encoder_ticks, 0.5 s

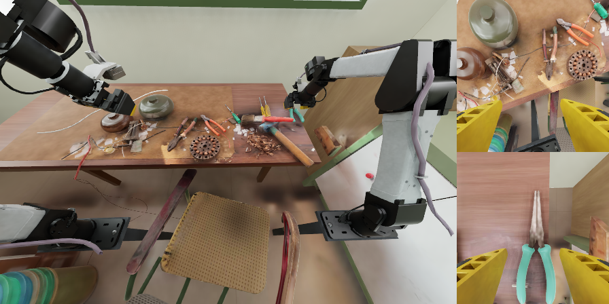R joints 2 136 109 -40 0 1, 546 -380 31, 38 2 -93, 1 -100 -1, 74. L joints -14 83 78 -64 4 5, 312 315 206, 33 -15 -93, -33 -94 3, 84. Camera -22 -3 459, 56 -3 -83, -3 -100 1
2073,3601,3288,1587,2053,2065,74,1893,2992,2933,1320,2094,2105,84

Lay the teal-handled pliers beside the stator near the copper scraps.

2076,3639,3285,1588,2068,2075,75,1893,2992,2933,1320,2094,2105,85
